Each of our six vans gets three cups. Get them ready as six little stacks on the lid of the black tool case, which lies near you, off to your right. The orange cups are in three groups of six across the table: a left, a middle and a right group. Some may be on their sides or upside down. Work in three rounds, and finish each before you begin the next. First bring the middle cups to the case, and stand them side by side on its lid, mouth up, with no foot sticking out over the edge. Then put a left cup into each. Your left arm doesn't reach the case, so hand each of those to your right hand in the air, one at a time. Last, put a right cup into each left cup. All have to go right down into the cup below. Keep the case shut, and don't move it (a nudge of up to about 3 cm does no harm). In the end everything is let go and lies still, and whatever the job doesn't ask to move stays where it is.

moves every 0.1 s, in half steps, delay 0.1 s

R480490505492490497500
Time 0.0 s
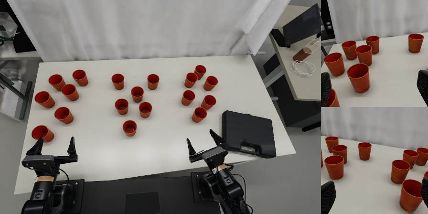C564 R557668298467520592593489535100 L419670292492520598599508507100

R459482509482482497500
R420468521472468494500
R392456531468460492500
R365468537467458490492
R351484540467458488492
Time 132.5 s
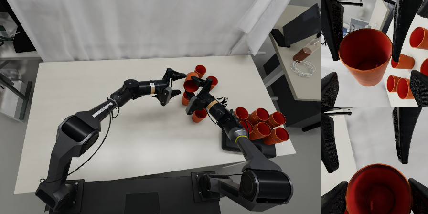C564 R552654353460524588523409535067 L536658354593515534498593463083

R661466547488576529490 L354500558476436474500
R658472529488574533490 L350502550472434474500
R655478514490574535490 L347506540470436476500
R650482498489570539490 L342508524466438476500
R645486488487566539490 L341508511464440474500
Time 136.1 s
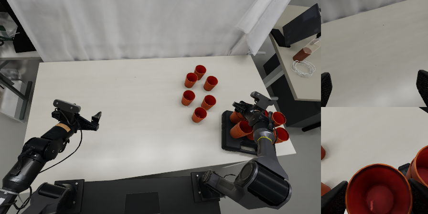C564 R623677335534573559585503448067 L444661319523557579596499473098

R500528502
R500516500
R500508500
R498506500500502502514
R498506498498502504510
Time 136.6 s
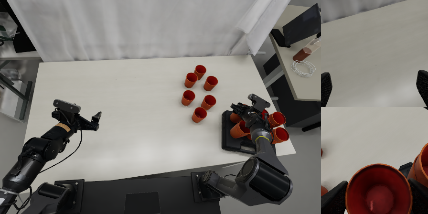C564 R623680336534572560585503448069 L444661319523557579596499473098

R498506498498502504507
R496506498
R498504498
R498502498
R496474498
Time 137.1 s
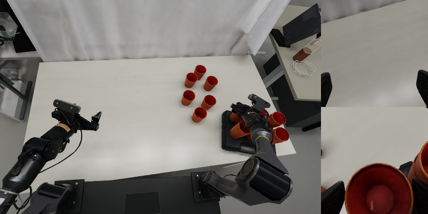C564 R623680335534573560585504447077 L444661319523557579596499473098

R498444500
R466416506502490498500
R431402509504480496500
R387442509502466496509
R362486503500460496509
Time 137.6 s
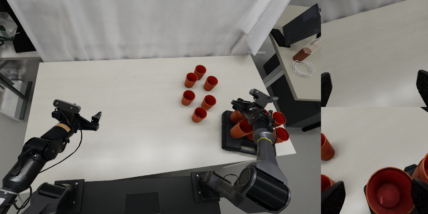C564 R614668336529573562589503455080 L444661319523557579596499473098

R358534503500456496509
R361562505502458496505
R400576531506466496500
R434580558508476499500
R472566566508486499500
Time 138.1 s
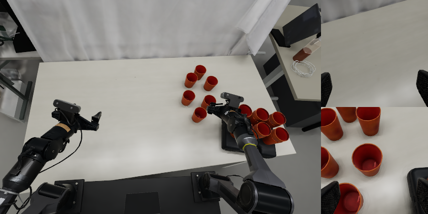C564 R589682340512574566598501480089 L444661319523557579596499473098

R490552559506492498500
R497524538506496498500
R498504524506498500500
R497490516508500501500
R497488514508500501500
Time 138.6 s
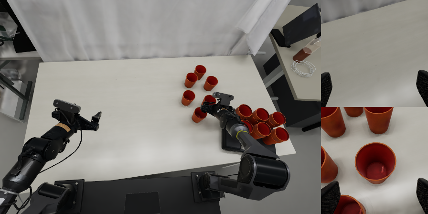C564 R588690345511574567599501483089 L444661319523557579596499473098

R497488512506500500500
R497490510
R497492508
R500494506
R500496504
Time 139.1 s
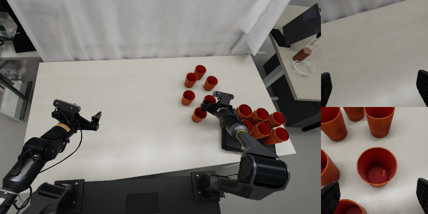C564 R588688347511572568599501483089 L444661319523557579596499473098

hold
hold
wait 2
R503518516
R506536534
R507546547
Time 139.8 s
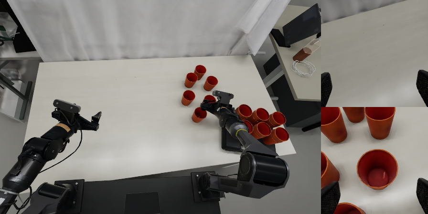C564 R588692350511572568599501483089 L444661319523557579596499473098

R507546549
R505538544
R505532538
R504524528
R503520522
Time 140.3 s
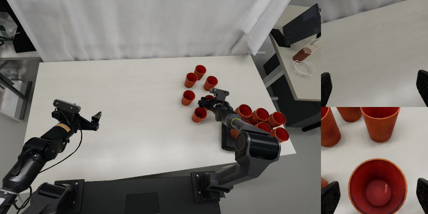C564 R589700358511572568599501483089 L444661319523557579596499473098

R501510512
R502504506
R500500502502498498460
R500498500500498498460
R500498500500498498460
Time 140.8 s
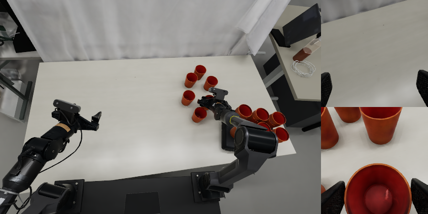C564 R589701360511572569599501483068 L444661319523557579596499473098

R500500498500500500460
R500500498500500500460
R500500498500500500460
R502466498
R502434498
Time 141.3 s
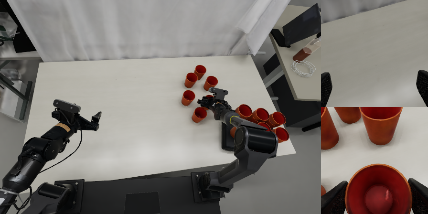C564 R589701359511572569599501483068 L444661319523557579596499473098

R532392500500508500490
R562366502500516500490
R600368497500526500490
R623380488498532502490
R638400475498536502490
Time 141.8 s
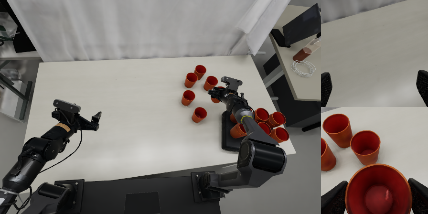C564 R602676361518571568596501473068 L444661319523557579596499473098

R644410468498538502490
R645418456498540502490
R646422446500540502490
R645430431500540502490
R642436421498540502490
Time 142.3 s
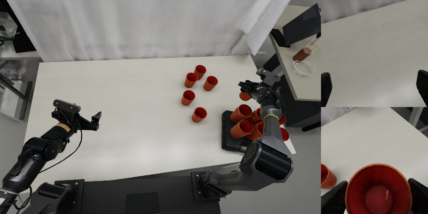C564 R633659353536571561585501448068 L444661319523557579596499473098

R634444409498540502490
R629450400498542502490
R619468392498540504490
R612482387498540504490
R576520417498528504490
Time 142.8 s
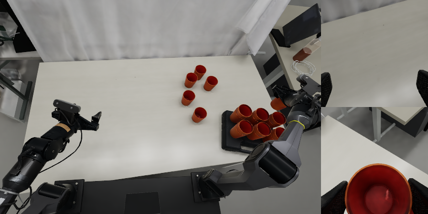C564 R661649333552571547567501426068 L444661319523557579596499473098

R541548451500516502490
R515544481500506502490
R507526492
R504506496
R504500496
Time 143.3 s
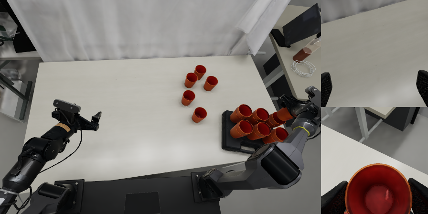C564 R665655327554572543562501422068 L444661319523557579596499473098

R504500496
R504500496
hold
hold
hold
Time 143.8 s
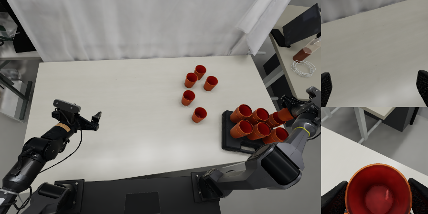C564 R666655327555572543561501421068 L444661319523557579596499473098

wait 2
R500526502
R500552502498500502490
R500568502
R502574502
R502564502
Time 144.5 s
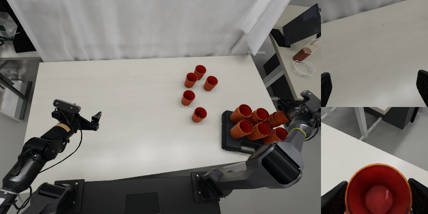C564 R666664327554573543562501421068 L444661319523557579596499473098

R502554504
R502540502
R502532502
R502520502
R502510502
